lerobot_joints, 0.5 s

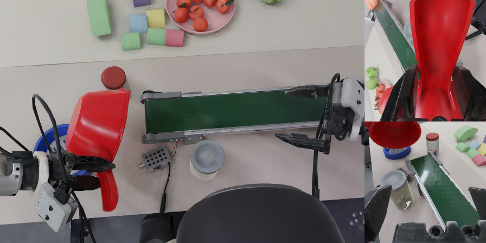R joints -9 -60 -14 -15 49 29 70, 248 -147 214, 28 89 -36, 93 -35 -12, 85. L joints -27 111 -48 6 -17 -82 -31, 166 175 212, 5 -79 -61, -55 49 -68, 33. Camera 75 50 730, 32 -2 -95, -6 -100 0
{"right_j1.pos": -9.0, "right_j2.pos": -60.4, "right_j3.pos": -13.9, "right_j4.pos": -14.8, "right_j5.pos": 48.6, "right_j6.pos": 29.3, "right_j7.pos": 70.0, "right_grip.pos": 100, "left_j1.pos": -27.4, "left_j2.pos": 110.7, "left_j3.pos": -48.2, "left_j4.pos": 5.9, "left_j5.pos": -17.2, "left_j6.pos": -82.2, "left_j7.pos": -30.7, "left_grip.pos": 38}

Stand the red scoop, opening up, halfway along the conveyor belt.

{"right_j1.pos": -35.0, "right_j2.pos": -55.7, "right_j3.pos": -3.9, "right_j4.pos": 1.7, "right_j5.pos": 58.0, "right_j6.pos": 43.9, "right_j7.pos": 63.9, "right_grip.pos": 57, "left_j1.pos": -33.0, "left_j2.pos": 85.2, "left_j3.pos": -50.8, "left_j4.pos": 5.5, "left_j5.pos": -57.6, "left_j6.pos": -85.7, "left_j7.pos": -50.2, "left_grip.pos": 0}
